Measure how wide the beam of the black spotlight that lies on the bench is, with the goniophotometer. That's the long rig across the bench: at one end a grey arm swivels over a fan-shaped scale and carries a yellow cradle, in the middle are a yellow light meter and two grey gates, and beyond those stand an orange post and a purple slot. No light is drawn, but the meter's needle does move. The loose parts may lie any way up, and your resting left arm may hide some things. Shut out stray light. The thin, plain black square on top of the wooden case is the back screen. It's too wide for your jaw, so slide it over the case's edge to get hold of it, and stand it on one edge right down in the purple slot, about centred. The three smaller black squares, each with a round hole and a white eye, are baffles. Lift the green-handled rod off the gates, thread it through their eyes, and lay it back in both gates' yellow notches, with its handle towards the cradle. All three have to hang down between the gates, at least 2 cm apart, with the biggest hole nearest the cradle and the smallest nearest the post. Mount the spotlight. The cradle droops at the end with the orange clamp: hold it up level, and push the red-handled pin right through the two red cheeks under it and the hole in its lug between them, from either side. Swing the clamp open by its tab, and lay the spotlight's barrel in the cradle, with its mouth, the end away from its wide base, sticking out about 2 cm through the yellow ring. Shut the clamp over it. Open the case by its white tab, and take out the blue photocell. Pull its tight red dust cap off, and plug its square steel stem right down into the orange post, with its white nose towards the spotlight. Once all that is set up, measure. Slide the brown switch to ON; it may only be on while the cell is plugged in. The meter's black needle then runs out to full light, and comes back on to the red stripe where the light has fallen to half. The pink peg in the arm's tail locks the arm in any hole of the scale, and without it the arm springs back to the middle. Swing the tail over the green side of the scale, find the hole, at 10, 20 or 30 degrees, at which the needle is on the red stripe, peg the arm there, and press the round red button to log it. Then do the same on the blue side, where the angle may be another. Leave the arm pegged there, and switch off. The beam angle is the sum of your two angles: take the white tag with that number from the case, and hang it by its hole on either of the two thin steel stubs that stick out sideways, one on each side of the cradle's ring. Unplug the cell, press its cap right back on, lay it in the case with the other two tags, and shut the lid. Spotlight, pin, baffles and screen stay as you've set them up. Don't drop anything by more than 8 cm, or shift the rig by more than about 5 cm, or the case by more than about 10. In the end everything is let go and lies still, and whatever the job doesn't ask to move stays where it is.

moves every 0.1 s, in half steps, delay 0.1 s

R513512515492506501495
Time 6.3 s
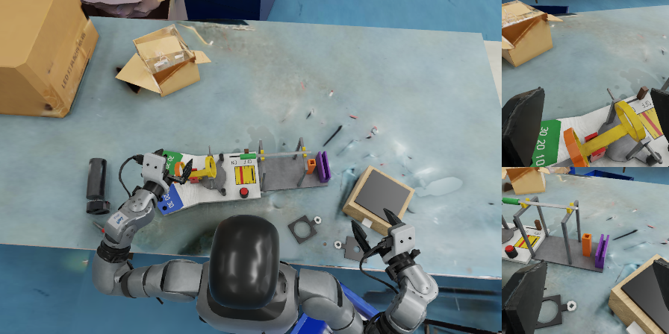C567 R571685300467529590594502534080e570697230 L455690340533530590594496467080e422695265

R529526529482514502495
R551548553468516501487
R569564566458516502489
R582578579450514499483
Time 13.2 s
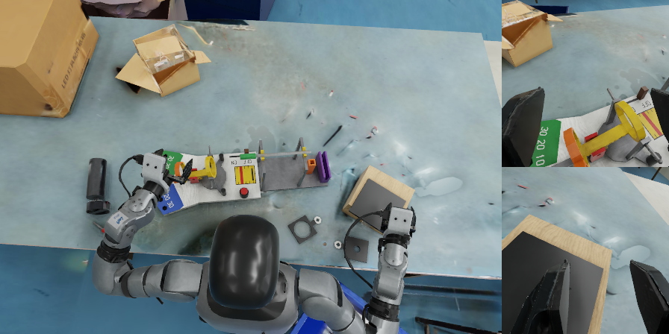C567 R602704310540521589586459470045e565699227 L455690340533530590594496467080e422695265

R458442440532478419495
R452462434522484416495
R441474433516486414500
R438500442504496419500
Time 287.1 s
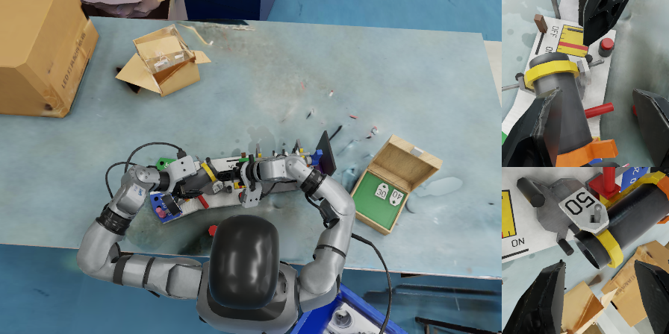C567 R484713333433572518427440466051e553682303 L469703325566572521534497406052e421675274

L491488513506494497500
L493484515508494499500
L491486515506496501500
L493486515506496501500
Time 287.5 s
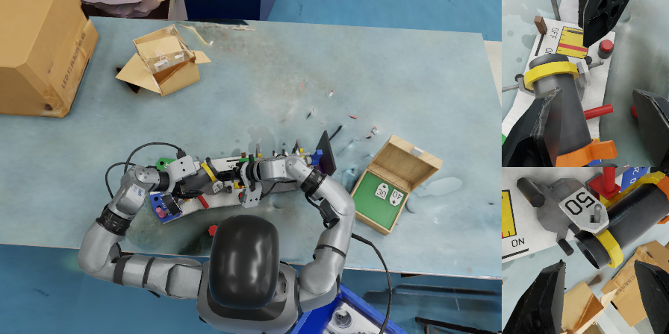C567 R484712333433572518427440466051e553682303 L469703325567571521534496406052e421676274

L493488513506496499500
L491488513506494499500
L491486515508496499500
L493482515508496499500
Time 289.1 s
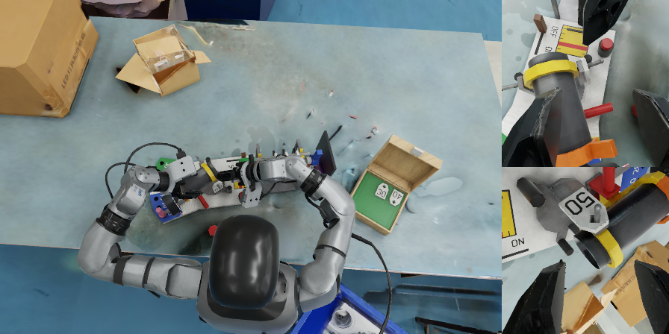C567 R484712333433572518427440466051e553682303 L469703325567572521534497406052e421675274

L493488513506496499500
L493488513506494499500
L496480516508496499500
L493482515508496499500
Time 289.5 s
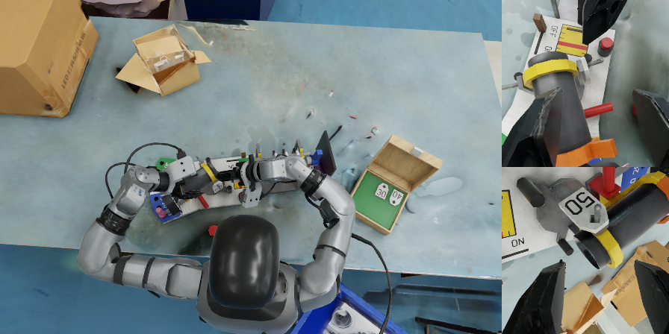C567 R484712333433572518427440466051e553682303 L469704325566572521534496406052e421675274

L493484515506496499500
L493488515506494499500
L493484515506496499500
L493488513506496499500
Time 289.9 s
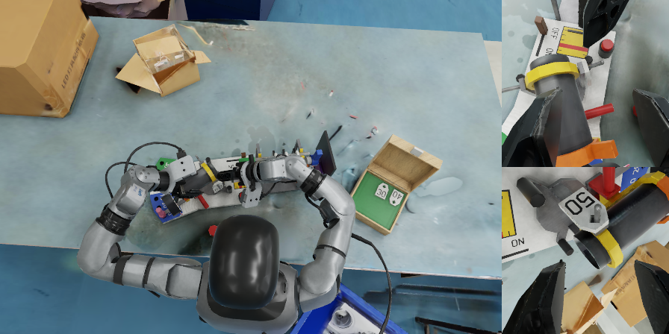C567 R484712333433572518427440466051e553682303 L469703325566572521534497406052e421675274

L493488513506496499500
L493486515506494499500
L493484515508494499500
L493484515506496499500
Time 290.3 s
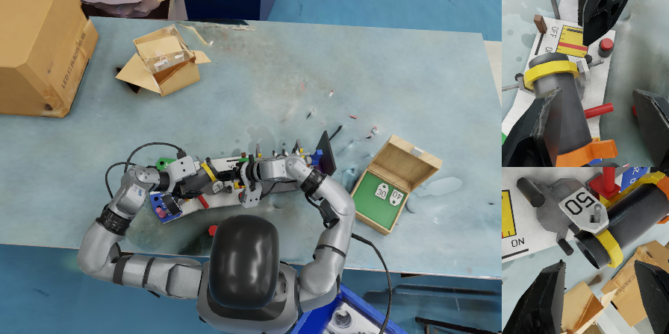C567 R484712333433572518427440466051e553682303 L469704325566572521534496406052e421675274

L493486515506496499500
L493484515506496499500
L493488513504494500500
L493488513506494499500
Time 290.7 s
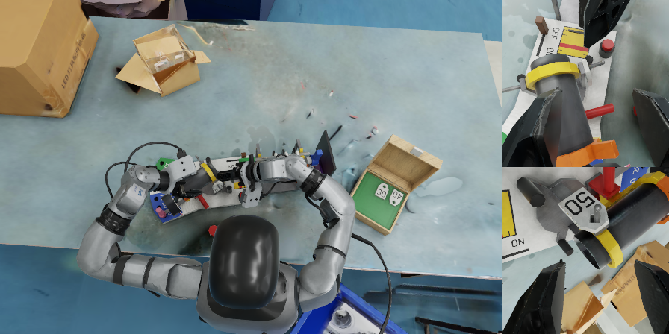C567 R484712333433572518427440466051e553682303 L469703325566572521534497406052e421675274

L491488513506496499500
L493486513506496499500
L493482515508496499500
L493484515506496499500
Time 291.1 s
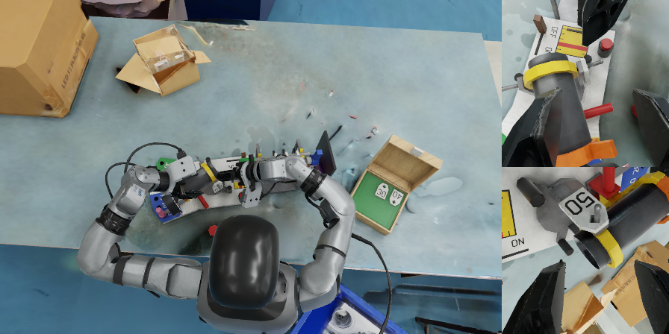C567 R484712333433572518427440466051e553682303 L469704325566572521534496406052e421675274

L493486515506496499500
L493486515506494499500
L491488515506494499500
L491486515506494499500
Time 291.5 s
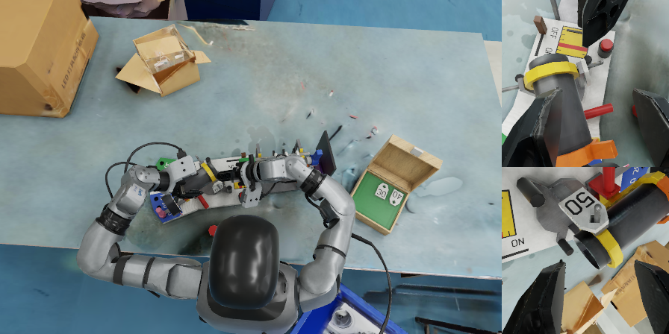C567 R484712333433572518427440466051e553682303 L469704325566572521534496406052e421675274

L493484515506496499500
L493486515506496499500
L491486515506494499500
L491488515506494499500
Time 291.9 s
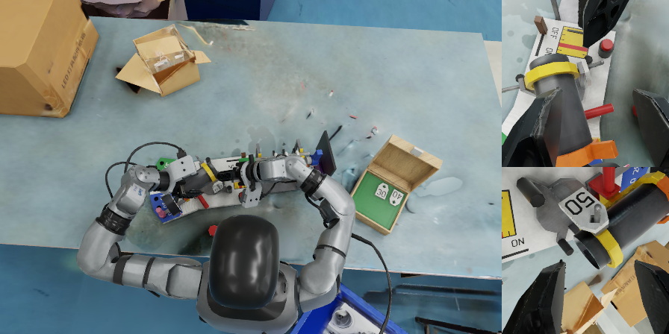C567 R484712333433572518427440466051e553682303 L469704325566572521534496406052e421675274

L491486515506494499500
L493484515508496499500
L493484515508496499500
R504494482 L493474493510504499500
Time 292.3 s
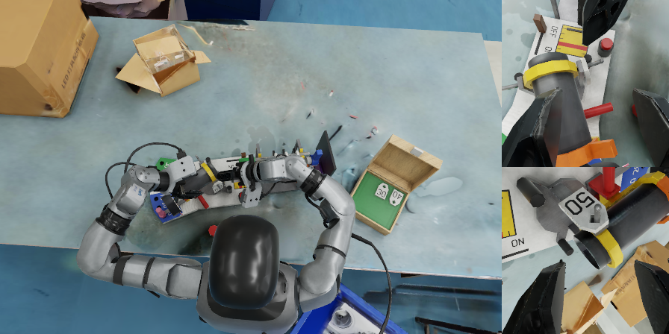C567 R484712333433572518427440466051e554682303 L469704325566572521534496406052e421676273

R509486463498502502500 L493464471512512497500
R514464458491508515500 L489444451516520496500
R521448470482516526500 L482434441518522496500
R530428481474528539495 L469446433510522501500
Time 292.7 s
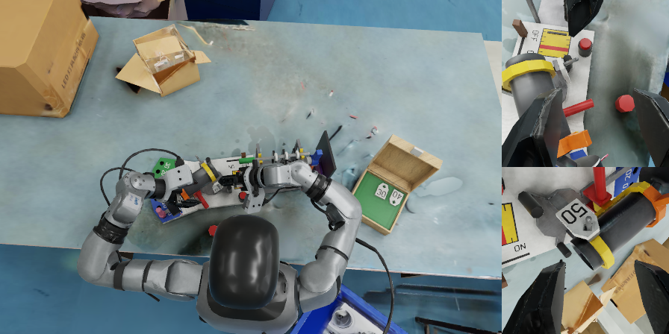C567 R487708328429568519430434472051e560683299 L468700314571569512522495403052e420680269

R539420486466536547495 L461462429500520502500
R545420488465540556493 L453482432496514502500
R545428486465540558495 L449498432496510500500
R547440487467542557493 L463514445508504499500
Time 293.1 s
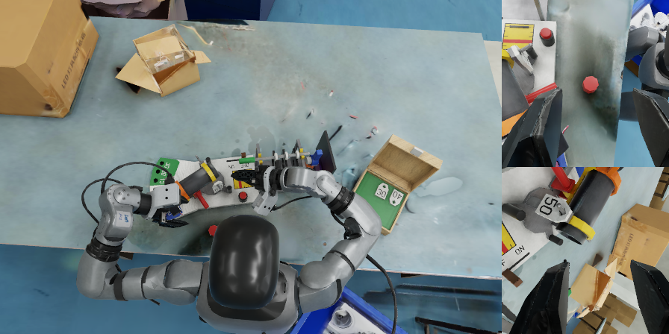C567 R496696326417549525450413503043e570685290 L460700299571571497511484402052e420683259

R549448491469544557495 L478518464524500500500
R552460493471544557494e540524416 L494546484528492503500e519524428
R554468495471544557500e532524415 L501574492519486506500e523512429
R558478498473544557494 L515586505516482502500
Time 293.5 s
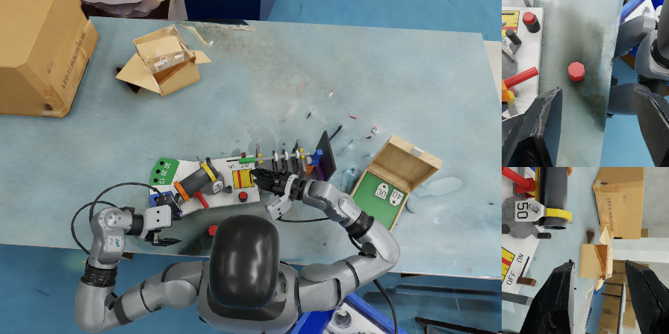C567 R505690324413526542487406531036e578688275 L459707292571570507515495401052e422685245

R562484500475544555500 L521586514514480499500
R564496500475544557494 L528590517508478499500
R564504500475544557500 L530590519502478500500
R566514500475544557495 L536586521498480500500e494510519
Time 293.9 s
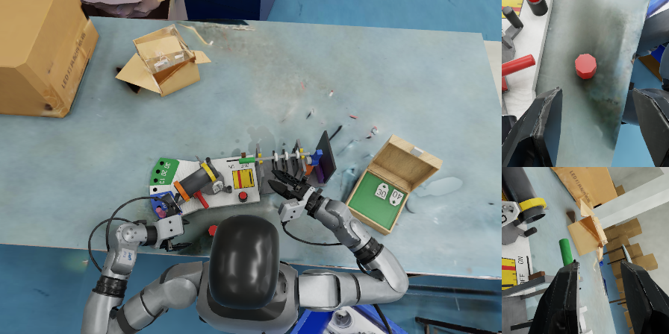C567 R515690325421508561525414544029e581692261 L463721295569569519525501403052e424687240

R566520500475544555500 L538584520496482502500e487510533
R568530502473542555500 L532570517494486503500
R568536502473540557500 L523556514496488502500
R571548503473540557500 L511534505496492502500
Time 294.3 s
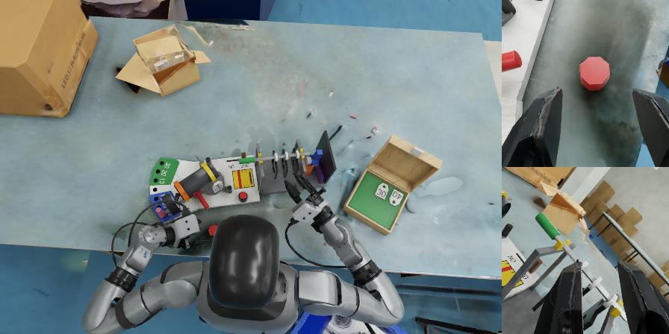C567 R529694326444494582568440542026e577698247 L470734298568570524534500406052e423689244

R573556505471542557500 L500520502496494502500
R571564505469540557500 L496510502
R571572505467538559500 L496506502
R565572506471534553500 L494506505
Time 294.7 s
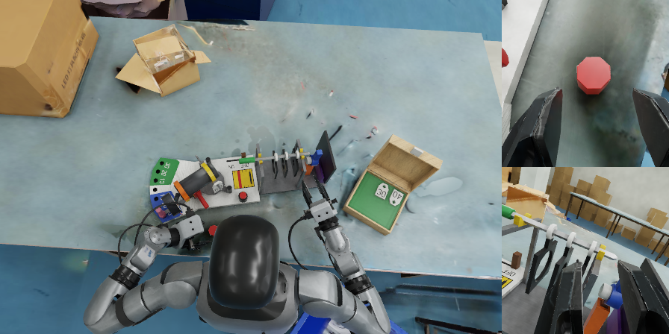C567 R543703328471492595593475527026e572704241 L471736298567570524535498406052e423690246

R557568505472530547500 L494504505e495488507
R534552521479518534500 L494504505e495486507
R516538537484512524500 L496504502
R498526546489504511500 L497502506
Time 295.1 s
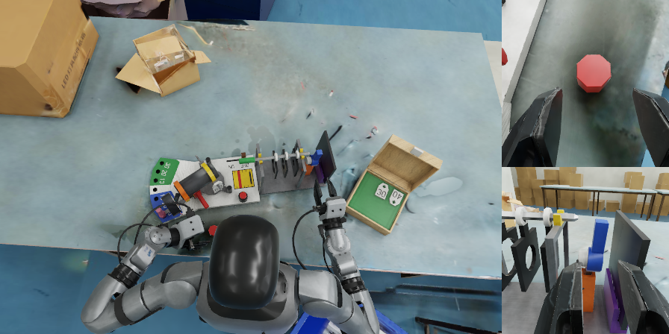C567 R552709334487496599599499513026e568708242 L471736298566571524535499406052e422689246

R488524545490500505500 L494502505
R486524540490498501500 L496504504
R485522536492498501500 L496504504
R488520517492498499500 L496504504
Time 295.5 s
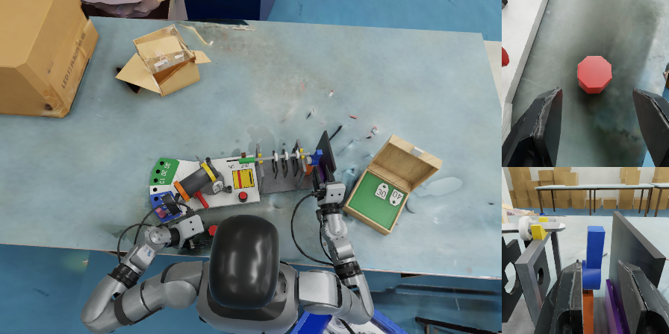C567 R552710343489498599599502511026e568711250 L471736298566571524535499406052e422688246

R490518501494498499500 L494504503e496492504
R489516493496496498500 L494502505e496492504
R489512493 L496502504
R489510491 L495502507
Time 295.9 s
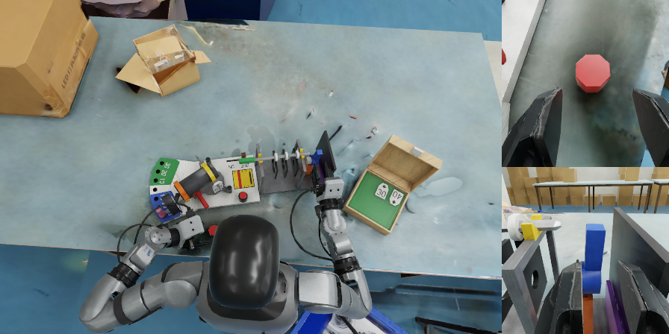C567 R552712344489500599599502511026e568712252 L471736298566571524535499406052e422687247

R487506491 L495502507
R489506491 L495502507
R489506491 L494502505
R489506491 L494504505
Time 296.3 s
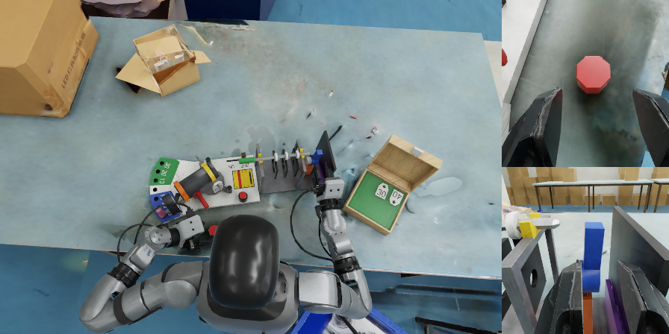C567 R552712344489499599599502511026e568712252 L471736298567571524535499406052e422687247

R489506491 L494502505
R489506491 L495502507
R489506491 L495502507
R489504495 L495502507
R492502497 L494504505
R496502498 L494504505
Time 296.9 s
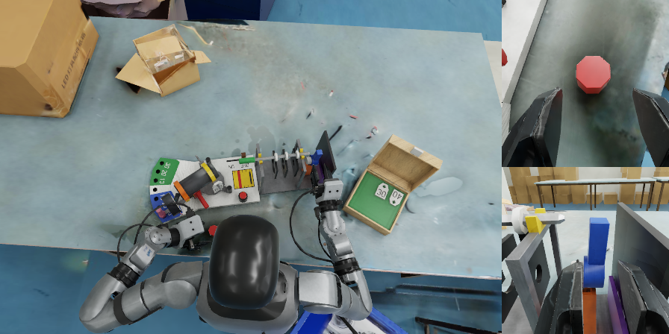C567 R551713343488500599599503512026e568712252 L471736298566571524535499406052e422687247

L494502505
L496502504
L496502504
L496502502
L496502502
L496502504
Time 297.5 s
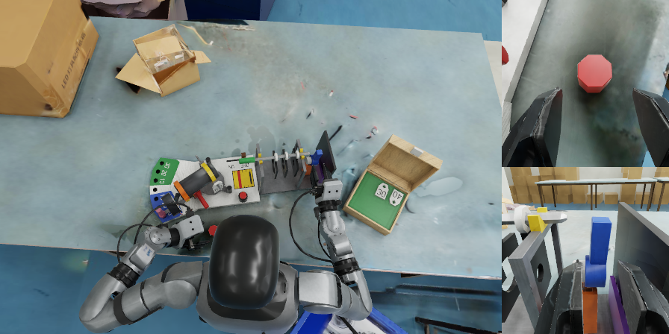C567 R551713343488500599599502512026e567712252 L471736298566571524535499407052e422688248

L496502504
L496502502
L496502502
L496502502
R497498514500502502500 L509514509
R497496528502502504500 L521526514
R497500532 L525534510
R501508528 L522534502494500503500
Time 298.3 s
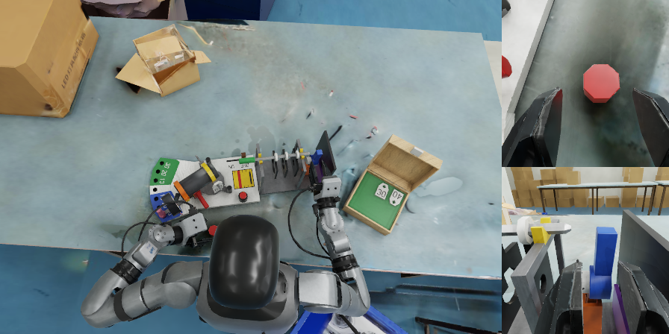C567 R550711347488498599599504512026e567712255 L474738301567570526536500407052e421690250

R500510524 L516530498494500505500
R500508522 L514526499
R501506514 L506518497
R501504508 L502510498
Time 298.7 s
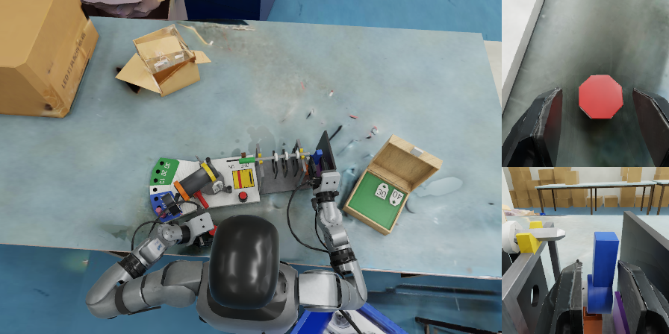C567 R550712350488498599599504512026e566713258 L477742301566571524535499406052e421693254

R500504504500500500474 L498506498500498500460
R500502504500500500474 L498504500500500500460
R500500504500500500485 L498502502500500500462e497490506
R500502502500500500485 L500502502500500502471e495490511
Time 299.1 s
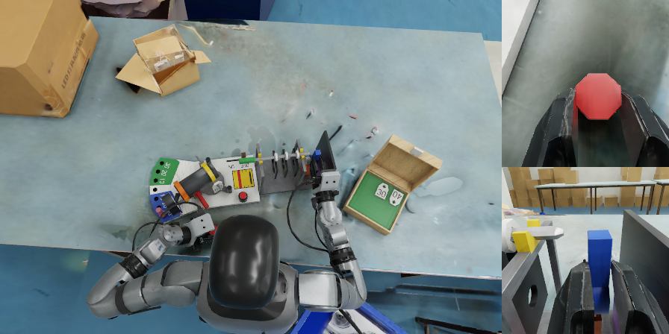C567 R550712350488498599599504512016e566713258 L477743301566571524536498407029e421693254

R500500502500500500485 L500502502500500500471
L500502502500498500471
hold
hold
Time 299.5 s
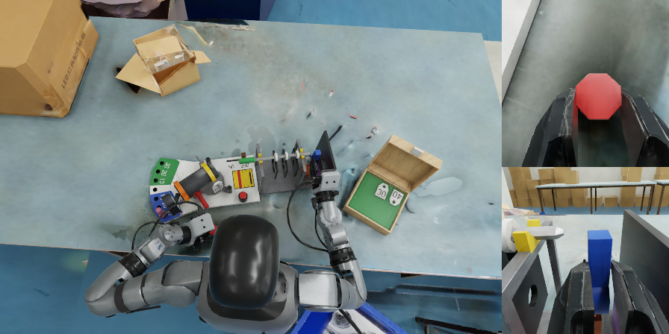C567 R550712350488498599599503512016e566713258 L477743301566571524536499407029e421692255

hold
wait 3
R500490502 L500480498
R500478502 L502456498502500498490
R500468502 L512444497510502483490
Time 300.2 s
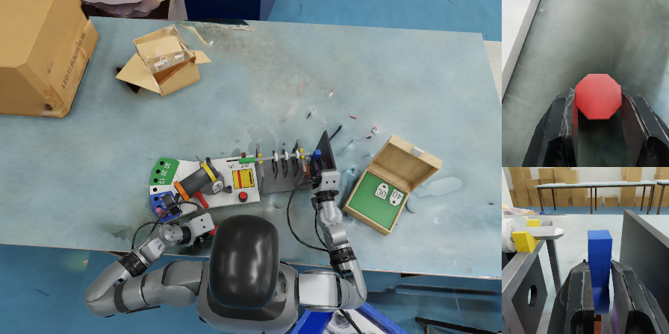C567 R550712350488499599599503512016e566713259 L476742300565572524537498407029e421691254

R500458500 L520442502523504468490
R501460490 L530448501535506450490
R502464480 L532452501545508441490
R506476459 L543450492550510437490
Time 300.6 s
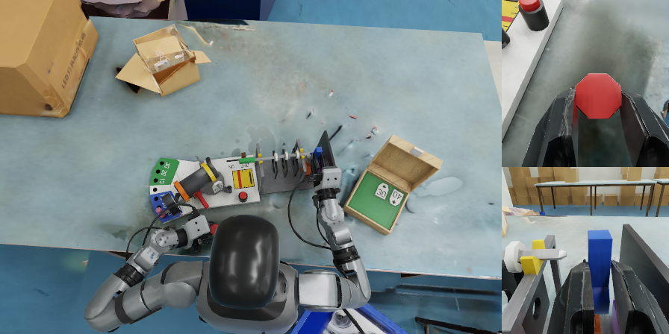C567 R549707349488499599599503512016e568711257 L480732301581548534537504407030e425694245

R511488443 L553450483550510437490
R510490435 L567438486557510444490
R508480433506502503490 L577432487558508452490
R506478433506500503490 L592424493556508475490
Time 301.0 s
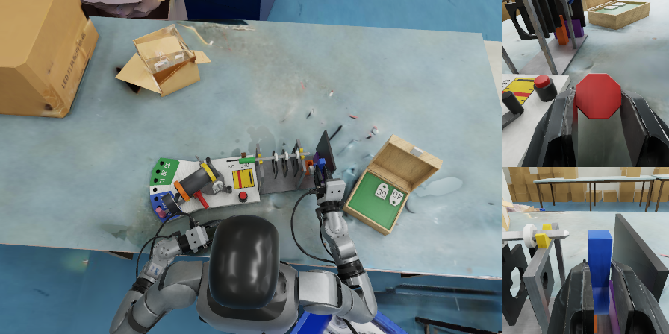C567 R551708338489502599599503511016e570708247 L491722300591505540539521410030e434707241

R504482433504498502490 L601418504554506493490
R489486443499486506490 L608412520551510507490
R473490450493474513490 L611412530547512512490
R452488458484458526490 L597428531539512506490
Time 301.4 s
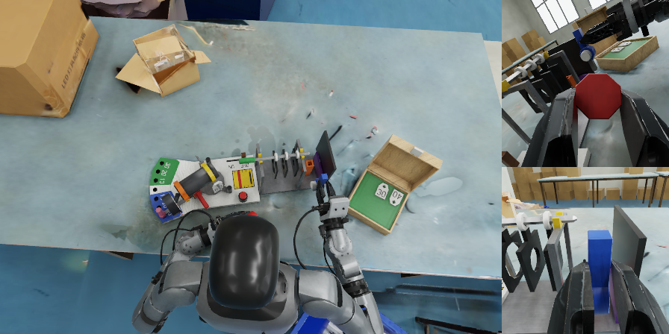C567 R550708328482504598598506518016e571703238 L509707305593492535534550421030e442717249

R438486462481446534490 L585440526530510499490
R431472474482440538490 L562462518520510496490
R434466484484442540490 L548474514516508494490
R447462495487450535490 L526490504508506497490
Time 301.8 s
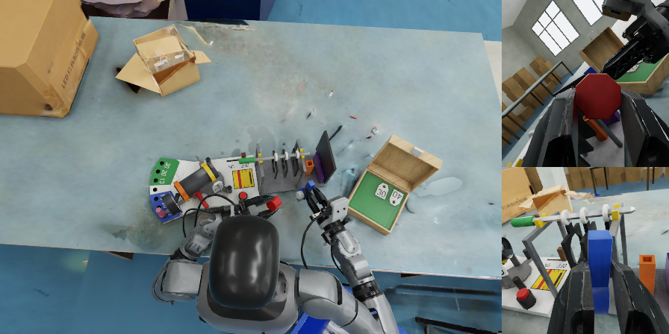C567 R538704323448507585583527549016e575697239 L520699311595487529531562428030e448723263

R458464500489458531490 L516492496504504498490
R474474500492470525490 L507492491
R482480502494478519490 L507492491
R494494501493488511490 L505490491504504496490
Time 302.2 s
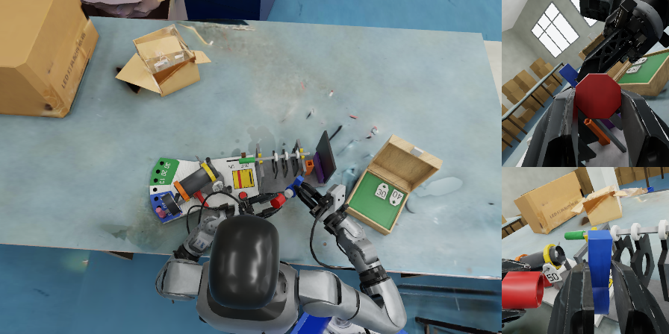C567 R531698323430500571565540564016e579695246 L521699311595487529531562428030e449724265

R500498500495494507490 L505490491504504496490
R504502500 L505490491504504496490
L505490491504504498490
R504498500 L505490491
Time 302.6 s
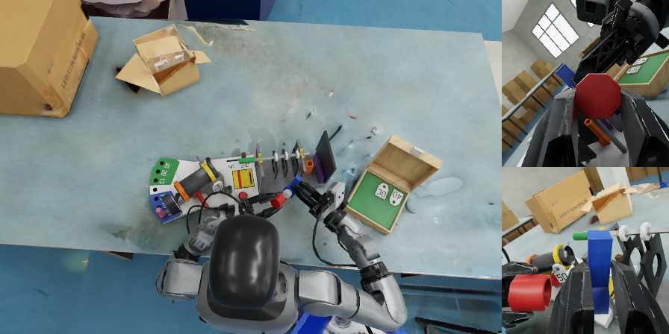C567 R531698323428500569562543566016e579694247 L521699311595487529531563429030e449724265

R504498500 L505490491
R504498500 L505490491
R504498500 L505490491
R504498500 L505492491
R504498500 L505492491
R504498500 L505492491
L503494492
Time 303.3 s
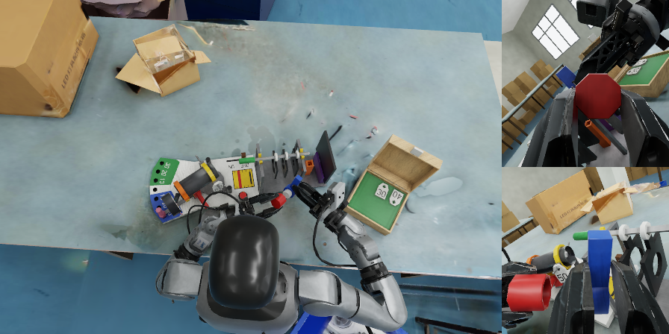C567 R531698323428500569562544565016e579694247 L522698311595486528531563429030e449724265

L502496496
hold
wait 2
L503506506500502504490
L507510511503502508490
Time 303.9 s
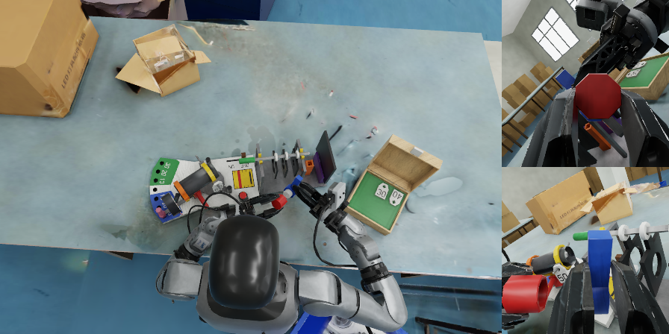C567 R531697323428500569562544565016e579694247 L522698310595485527530564429030e449724266

L508516517503500510490
L506520520501500512490
L503518514501500508490
L501512508
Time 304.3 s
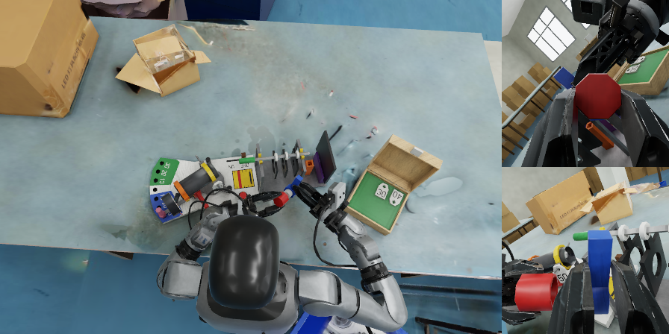C567 R531697323428500569562544565016e579694247 L523699313596490526526567430030e450724269

L500508504
L500504502
L498504504
L498502504
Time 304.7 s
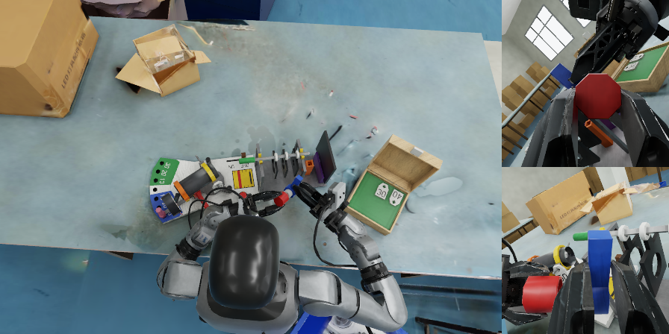C567 R531697323428500569562544565016e579694247 L524700313596490525525567430030e450724269

L498502504
L498502504
L498502504
L498502504
L498502504
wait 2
L502502504496498496490
L506504503491496495490
L504502504493498495490
L504504500
L504506504
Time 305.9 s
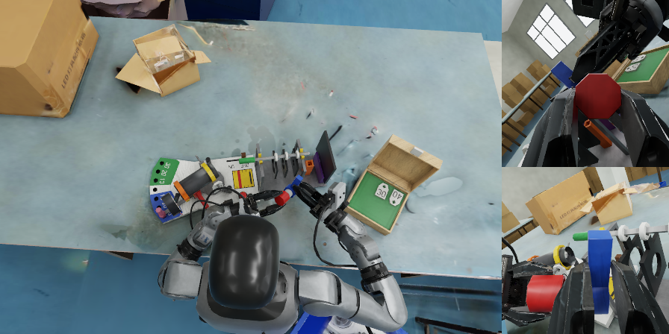C567 R531697323428500569562544565016e579694247 L524701314596489527527565429030e451724269

L509506505
L511506509
L511506509
L507506507
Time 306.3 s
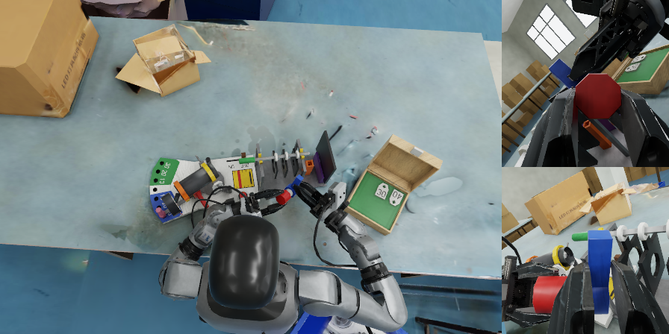C567 R532697323428500570563544565016e579694247 L526701315596488526527565429030e451724270

L503506506
L500506504
L500504502
L500504502
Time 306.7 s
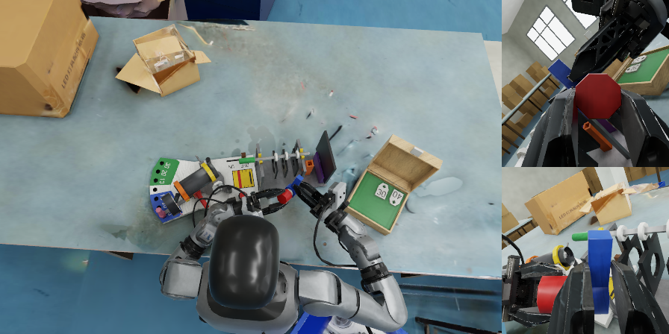C567 R532697323428500570562544565016e579694247 L526701315596488526527565429030e452724271

L500504502
L500504502
L500504502
L500504502
L500504502
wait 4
L505506508
L511510513
L516514517
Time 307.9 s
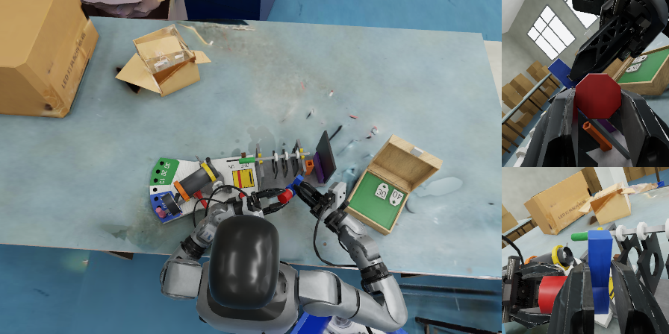C567 R532698324429501571564544563016e579694247 L527702316596488526528564429030e453724271

R496498496 L516514519
R496498498 L509510513
R491496495 L505508508
R489496493 L502506504
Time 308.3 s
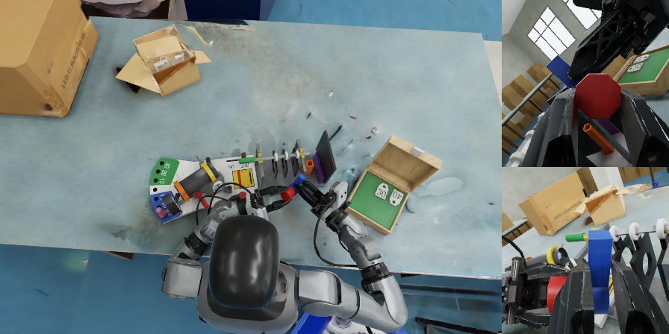C567 R533698324430501572565544562016e579694247 L529703317596487526528564429030e454724273

R489496493 L502506504
R489496493 L502506504
R489496493 L502506504
R489496493502494502490 L502506504
R489496493502494502490 L502504504
R489496493502494502490 L502504504
R489496493502494502490 L502504504
R489494493502494502490 L502504504
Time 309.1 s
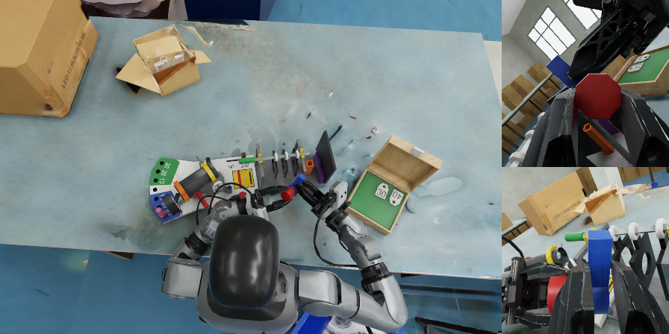C567 R533698324430501572565543562016e579694247 L529703318596487526528564429030e454724273

R489494493502494502490 L502504504
R489494493502494502490 L500504504
R489494493502494502490 L496500498
R489494493502494502490 L489496493
R489496493 L491496493498498502521
R491496495 L494498497498500502521
R498500500 L498502500500500502518
